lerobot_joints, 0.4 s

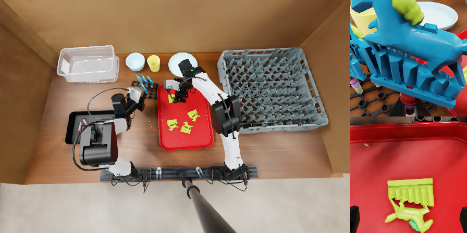R joints 23 135 113 -55 -26 -64, 429 24 61, -2 49 -87, 100 1 -1, 87. L joints 6 102 35 40 35 17, 421 188 94, 78 -51 -37, -55 -84 0, 10. Camera 29 30 895, 31 -1 -95, -2 -100 0
{"right_j1.pos": 23.2, "right_j2.pos": 135.4, "right_j3.pos": 112.7, "right_j4.pos": -55.0, "right_j5.pos": -26.5, "right_j6.pos": -64.5, "right_grip.pos": 94, "left_j1.pos": 6.3, "left_j2.pos": 101.9, "left_j3.pos": 34.8, "left_j4.pos": 39.9, "left_j5.pos": 34.8, "left_j6.pos": 17.4, "left_grip.pos": 10}

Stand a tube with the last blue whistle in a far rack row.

{"right_j1.pos": 23.2, "right_j2.pos": 135.5, "right_j3.pos": 112.7, "right_j4.pos": -54.8, "right_j5.pos": -26.5, "right_j6.pos": -64.5, "right_grip.pos": 95, "left_j1.pos": 9.6, "left_j2.pos": 110.1, "left_j3.pos": 42.4, "left_j4.pos": 41.4, "left_j5.pos": 30.1, "left_j6.pos": 15.1, "left_grip.pos": 4}
